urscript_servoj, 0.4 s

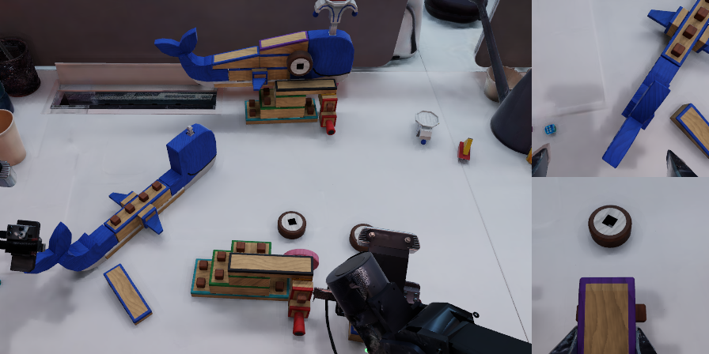R joints 39 84 43 -14 34 39, 322 -160 82, 70 -13 -70, -17 -99 1, 31. L joints 13 73 60 -41 9 14, 338 347 167, 57 -4 -82, -7 -100 0, 72. Camera 6 2 707, 64 0 -77, 1 -100 1
servoj([0.6836, 1.4647, 0.7495, -0.2515, 0.6003, 0.6746]) # right
rq_move(166) # right
servoj([0.2231, 1.2715, 1.0501, -0.7083, 0.1616, 0.2399]) # left
rq_move(47) # left

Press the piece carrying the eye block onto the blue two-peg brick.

servoj([0.6910, 1.4863, 0.7153, -0.1734, 0.5996, 0.6660]) # right
rq_move(202) # right
rq_move(48) # left
